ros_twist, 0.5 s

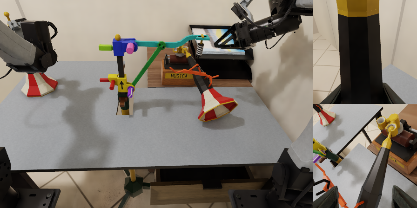R 406 -231 219, 34 78 -53, 71 -58 -40, 56. L 464 445 160, 62 77 -17, 78 -63 -1, 38. Camera -166 -14 465, 75 -2 -66, -1 -100 3

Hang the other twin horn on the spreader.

right_twist: {linear: {x: 0.000, y: 0.000, z: 0.000}, angular: {x: 0.00, y: 0.00, z: 0.00}}
right_gripper: {position: 0.057}
left_twist: {linear: {x: 0.083, y: -0.057, z: 0.025}, angular: {x: -0.08, y: 0.02, z: -0.23}}
left_gripper: {position: 0.033}
